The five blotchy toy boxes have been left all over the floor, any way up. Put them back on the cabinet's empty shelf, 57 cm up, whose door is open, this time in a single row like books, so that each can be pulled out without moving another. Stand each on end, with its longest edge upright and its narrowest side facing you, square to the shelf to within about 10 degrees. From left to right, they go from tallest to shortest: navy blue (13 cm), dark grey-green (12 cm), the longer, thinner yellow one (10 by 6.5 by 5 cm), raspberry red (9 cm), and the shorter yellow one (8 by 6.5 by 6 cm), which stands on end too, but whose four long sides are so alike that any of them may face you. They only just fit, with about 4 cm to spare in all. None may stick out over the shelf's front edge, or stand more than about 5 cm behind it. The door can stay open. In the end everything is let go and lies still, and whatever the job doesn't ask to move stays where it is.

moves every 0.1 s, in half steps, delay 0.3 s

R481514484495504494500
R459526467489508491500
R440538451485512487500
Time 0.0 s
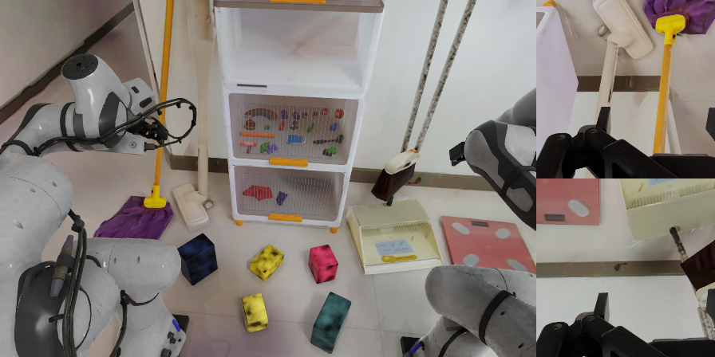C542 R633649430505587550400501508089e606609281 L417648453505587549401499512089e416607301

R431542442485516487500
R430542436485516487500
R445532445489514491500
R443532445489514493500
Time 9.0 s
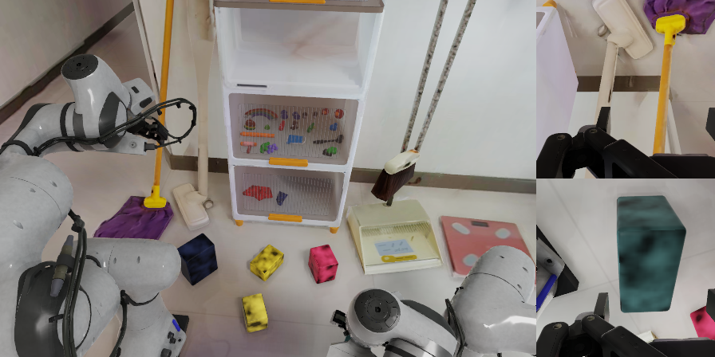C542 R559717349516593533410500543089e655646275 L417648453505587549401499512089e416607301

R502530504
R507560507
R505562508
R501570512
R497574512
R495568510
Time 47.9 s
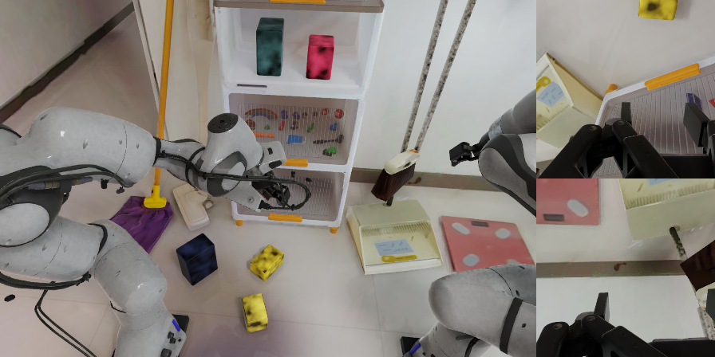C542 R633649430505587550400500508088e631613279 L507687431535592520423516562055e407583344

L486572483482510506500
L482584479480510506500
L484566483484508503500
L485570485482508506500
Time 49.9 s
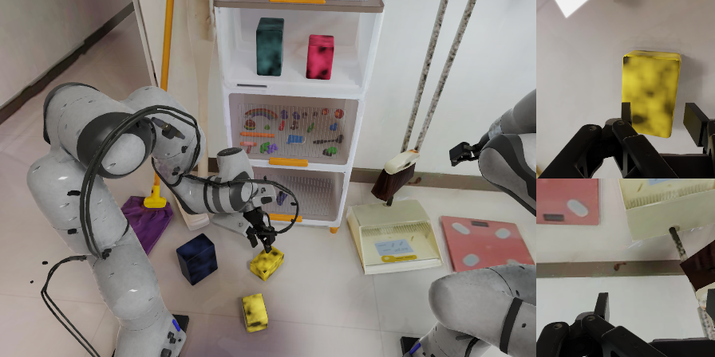C542 R633649430505587550400500508088e631613279 L497728421523595482425530560055e431581372

L508496503
L508496503
L508496503
L506496503
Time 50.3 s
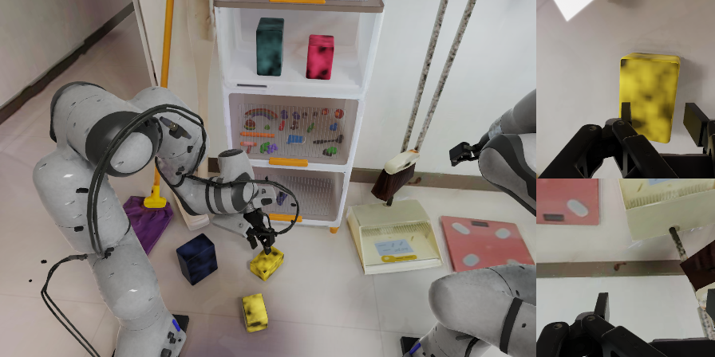C542 R633649430505587550400500508088e631613279 L496730421523595481425530559055e432582373

L504498502
hold
hold
hold
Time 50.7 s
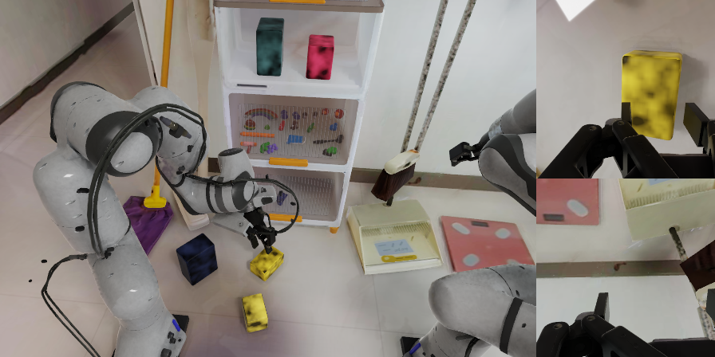C542 R633649430505587550400500508088e631613279 L497729422524595480427531560055e432582373

hold
L504526500
L510552501
L510564499
L508568503
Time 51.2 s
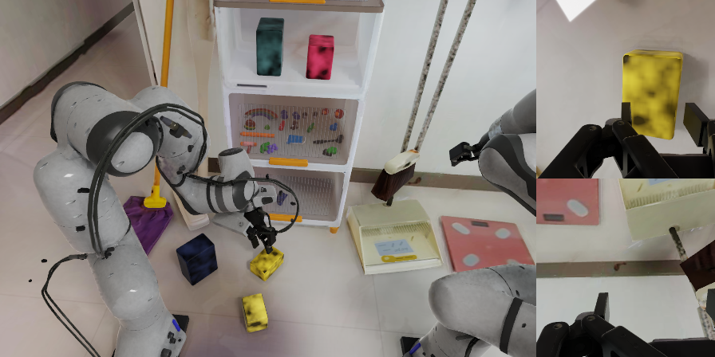C542 R633649430505587550400500508088e631613279 L498729421524595480427532560055e434582374

L508556503504502504500
L508544505504502504500
L506528505506500501500
L505518508506500501500
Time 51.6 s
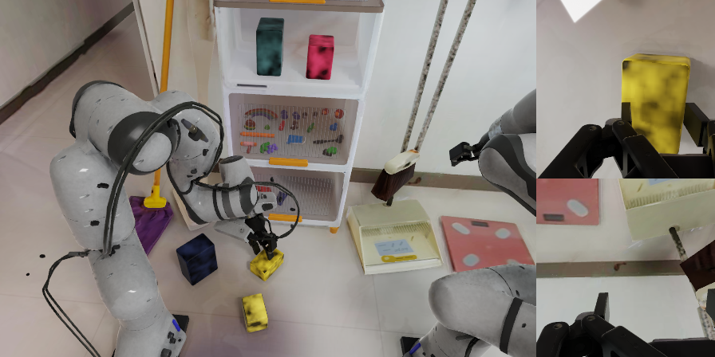C542 R633649430505587550400500508088e631613279 L499738420525594478427533560055e440584378

L506506503513500511500
L508500499522500522500
L510498495529498530500
L511496491533496533500
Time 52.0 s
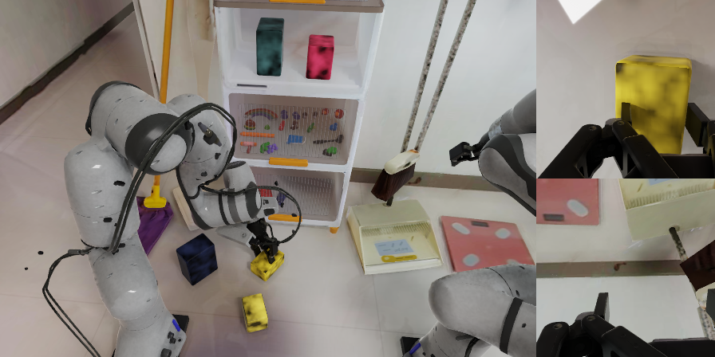C542 R633649430505587550400500508088e631613279 L500740420524595478427533561055e445585379

L507498489533494533500
L505498490533494531500
L503500490533494531500
L503500490533494529500
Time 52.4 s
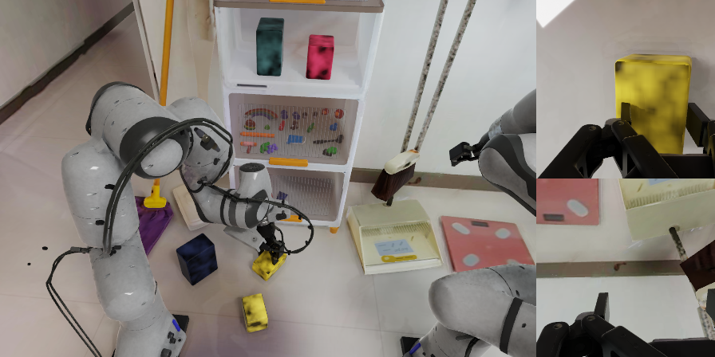C542 R633649430505587550400500508088e631613279 L502739419508599490425513565055e445585377

L503502490531494529500
L505502490529494532500
L507504489529494534500
L509506489531494533500
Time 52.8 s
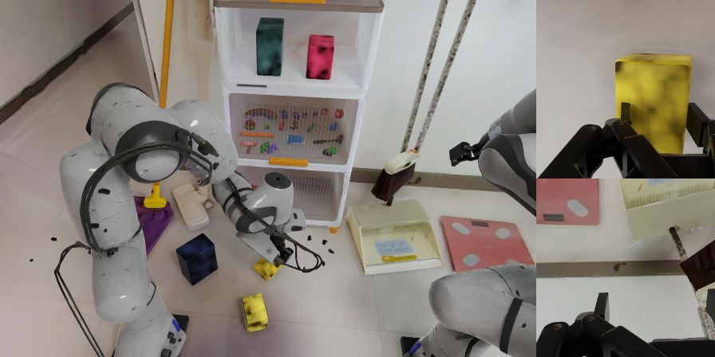C542 R633649430505587550400500508088e631613279 L504738418492600506425490566055e446585375

L511506491531496533500
L513508491531496531500
L527504484522498520500
L538498475515498509500
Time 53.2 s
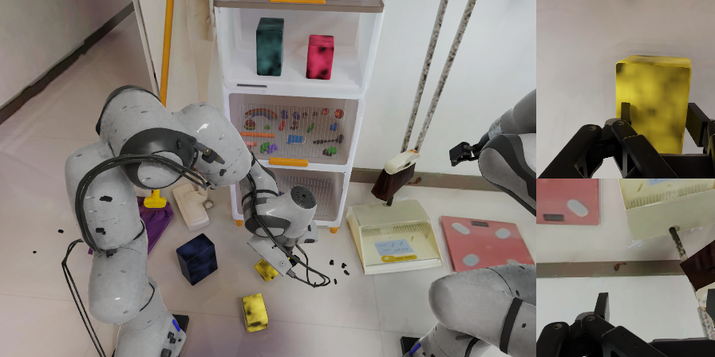C542 R633649430505587550400500508088e631613279 L505737416475595518428469562055e450586373

L544494470506498497500
L549492468499498490500
L551492461490498481500
L551492459486498475500
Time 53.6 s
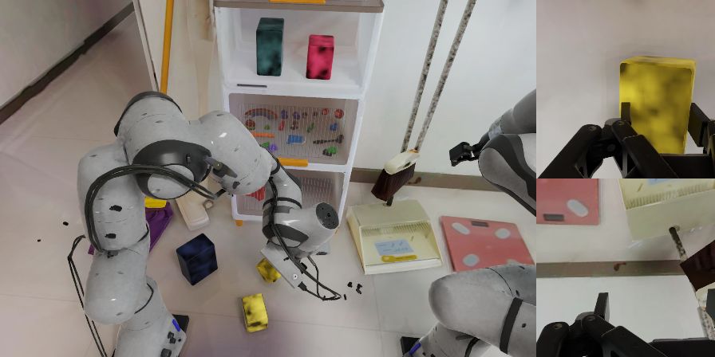C542 R633649430505587550400500508088e631613279 L509736413467591525431459559055e456588371

L551490459479498468500
L547488460473500464500
L526470474479500472534
L509454483488502479534
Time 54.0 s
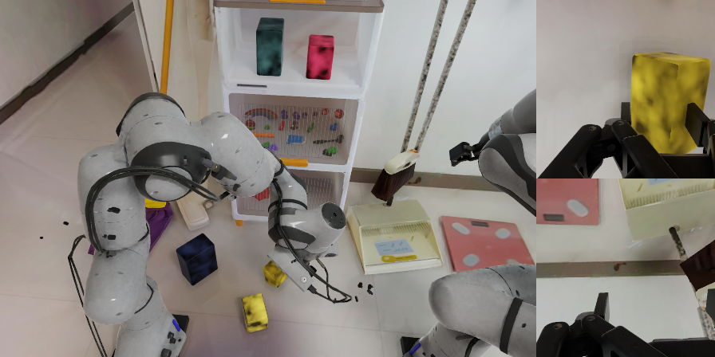C542 R633649430504587550400500508088e631613279 L517736407475595519427468560055e455588370

L490450495481500490532
L478452500470498497522
L474464502474498498513
L475468512472500500500
